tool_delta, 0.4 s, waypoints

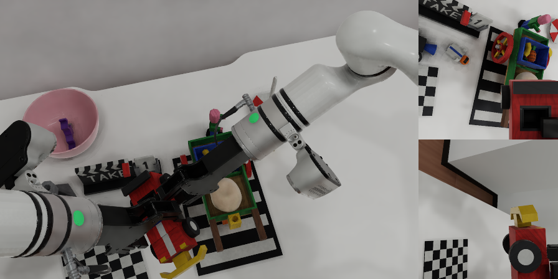R -58 567 199, -77 51 -39, -46 -86 -22, 30. L -70 552 158, 46 86 23, 76 -51 40, 59. Camera 804, 0 89 46, 100 0 0

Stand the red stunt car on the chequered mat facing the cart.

R500500500500500500470 L500500504500500501501
